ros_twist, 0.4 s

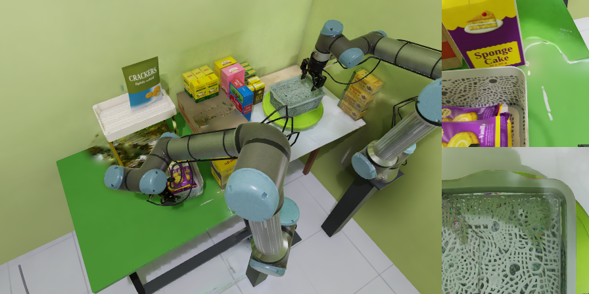R 447 -182 245, 12 -1 -99, -99 6 -12, 78. L 318 580 121, 1 -58 -82, -98 16 -13, 77. Camera -256 701 1144, 52 -30 -80, -50 -87 0

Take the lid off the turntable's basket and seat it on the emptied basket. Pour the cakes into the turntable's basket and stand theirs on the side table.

right_twist: {linear: {x: -0.034, y: 0.011, z: -0.034}, angular: {x: 0.00, y: 0.00, z: 0.00}}
right_gripper: {position: 0.048}
left_twist: {linear: {x: -0.002, y: -0.007, z: -0.022}, angular: {x: 0.01, y: -0.01, z: 0.00}}
left_gripper: {position: 0.056}
